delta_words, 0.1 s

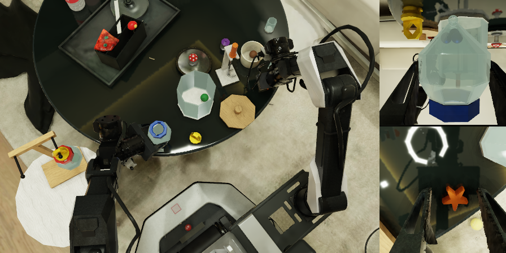R 267 973 451, -6 97 25, 97 0 24, 43. L -95 896 248, 65 57 50, -61 0 79, 66. Camera 992, 0 96 29, 100 0 0

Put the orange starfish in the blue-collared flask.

R right 1 down 6 near 1 tipaway 0 close 5 L right 0 tipaway 0 close 14
